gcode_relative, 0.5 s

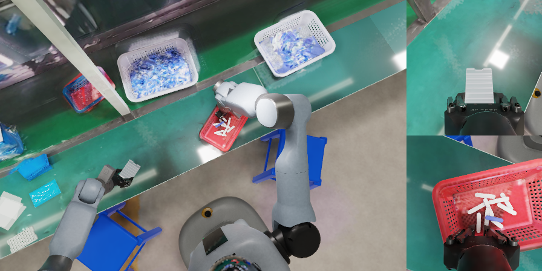R 502 -336 19, 0 1 -100, -20 98 0, 18. L 515 199 13, 14 -31 -94, -91 -41 1, 64. Camera 229 -44 1303, 19 -12 -98, -55 -84 0

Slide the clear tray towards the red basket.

T1 G91 G1 X-0.8 Y1.2 Z-4.4 A0.2 B0.2 C-0.1 S16.8
T2 G91 G1 X-10.0 Y-85.7 Z6.2 A0.3 B-0.1 C-9.1 S59.5
